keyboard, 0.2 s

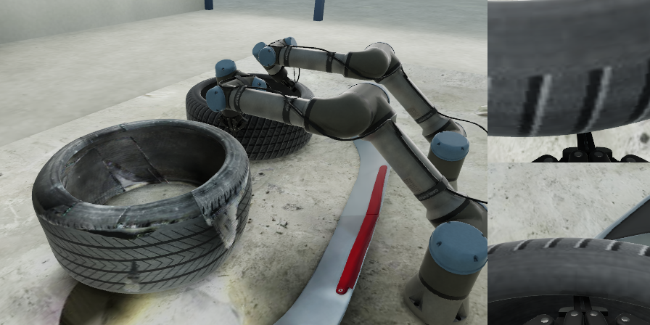R 253 582 1692, 61 71 36, 47 4 -88, 0. L -35 627 1286, 11 95 30, 94 -1 -33, 0. Camera 788, 0 51 86, 100 0 0

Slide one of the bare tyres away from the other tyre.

R> w3 L> d2 w2 x1
